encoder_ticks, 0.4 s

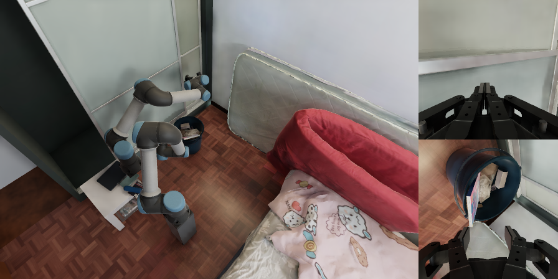R joints -137 -51 124 -205 -108 -110, 411 212 483, 68 21 -70, 33 76 56, 50. L joints -185 -41 65 -107 -35 -9, 786 514 587, 0 82 -58, 0 -58 -82, 1. Camera -223 -742 1969, 42 40 -81, 69 -72 0
487,1463,3457,-286,819,795,50,-58,1585,2792,830,1645,1942,1

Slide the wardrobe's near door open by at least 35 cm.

done
